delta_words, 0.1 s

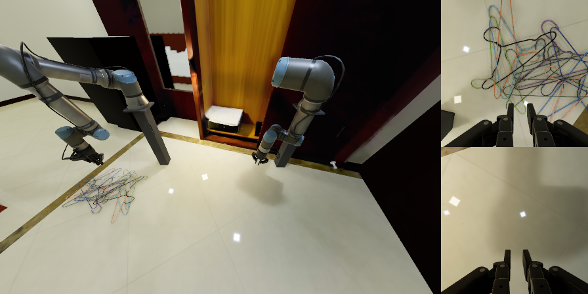R 302 782 650, -3 99 11, 84 8 -54, 20. L -929 740 609, 1 100 0, -98 1 -22, 22. Camera 1075, 0 68 73, 100 0 0

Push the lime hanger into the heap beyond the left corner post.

R tipaway 0 open 1 L left 20 up 37 away 7 tipaway 0 open 1
